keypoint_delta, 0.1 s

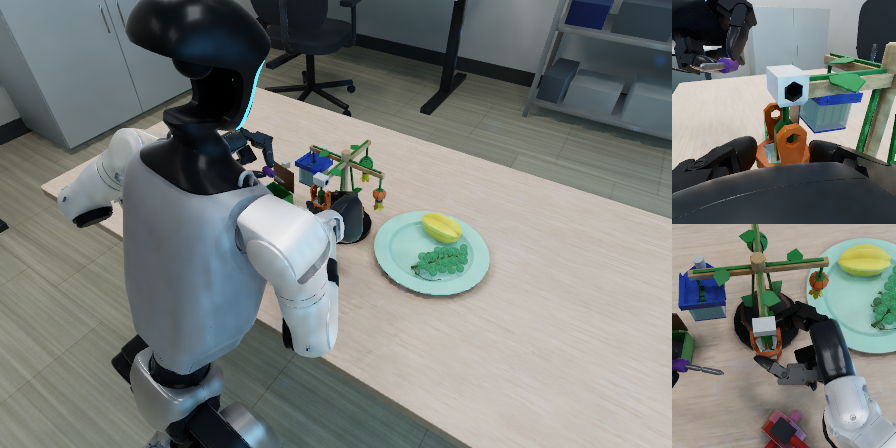R -32 560 668, -59 14 79, 80 1 60, 38, tips -35 61 134, -37 106 127, -59 42 53. L -142 510 706, 79 52 -32, 60 -55 58, 12, tips 23 74 117, 24 95 119, 54 44 49. Camera 694, 0 68 73, 100 0 0

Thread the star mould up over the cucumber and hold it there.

R501496499533501524472500478i500500500 L500500500493507493507493507t500499500i500501500
